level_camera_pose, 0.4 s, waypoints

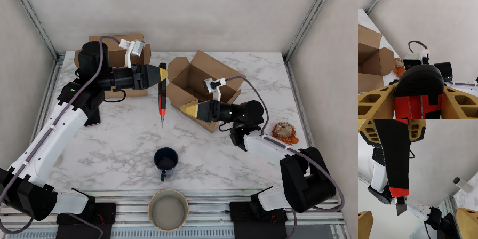R 38 649 400, -98 -18 -3, -16 81 57, 80. L -33 560 459, 95 15 28, 30 -75 -59, 39. Camera 973, 2 87 49, 100 -3 0
R509662350402482497484581557080 L492640365595515528530425441039

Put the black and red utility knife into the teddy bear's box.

R510662351402481498483581557080 L497648362598514511518423439000
